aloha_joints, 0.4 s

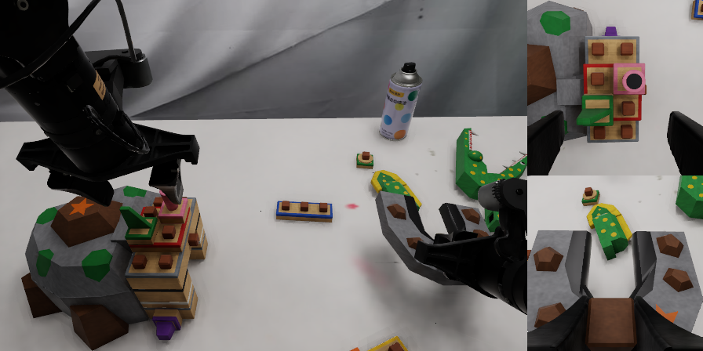R joints 23 73 -13 42 -22 -13, 290 -237 97, 78 8 -62, -8 -97 -22, 30. L joints -32 91 -76 3 68 -30, 296 135 205, 24 -4 -97, -4 -100 4, 75. Camera 27 -15 471, 73 4 -68, 0 -100 -5
[-0.566, 1.588, -1.322, 0.053, 1.181, -0.519, 0.75, 0.402, 1.278, -0.235, 0.736, -0.389, -0.230, 0.30]

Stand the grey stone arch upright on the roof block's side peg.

[-0.566, 1.588, -1.322, 0.053, 1.181, -0.519, 0.75, 0.433, 1.248, -0.417, 0.767, -0.119, 0.006, 0.16]
